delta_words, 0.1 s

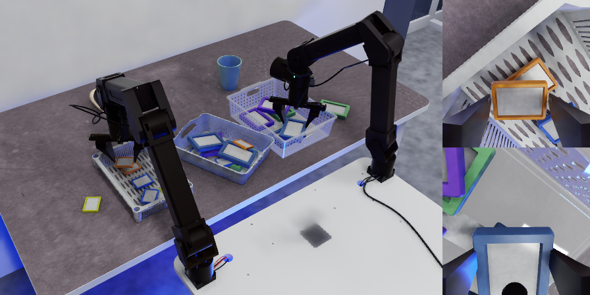R 231 922 1228, 2 100 -1, 95 -2 -32, 66. L -274 914 1052, 1 100 -1, 100 -1 -3, 57. Camera 955, 0 64 77, 100 0 0

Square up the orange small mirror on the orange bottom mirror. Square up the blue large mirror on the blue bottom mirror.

R left 3 up 25 near 5 cw 11 close 5 L right 5 up 20 ccw 16 close 10
